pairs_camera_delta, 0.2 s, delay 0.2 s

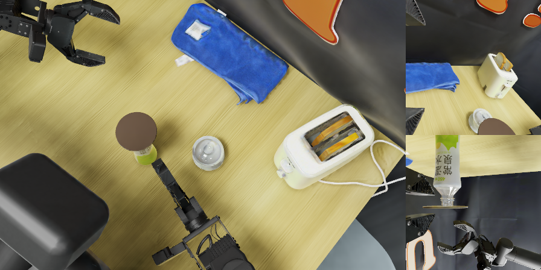R -105 73 1008, -56 -79 26, -1 -31 -95, 29. L -195 -214 995, 89 20 42, -43 69 58, 108. Camera 1197, 0 -31 -95

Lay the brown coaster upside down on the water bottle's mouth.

R: position x=+8 y=+11 z=-4 rotation rx=-0.1 ry=-0.2 rz=+0.1 grip=+1 | L: rotation rx=+0.0 ry=-0.1 rz=+0.0
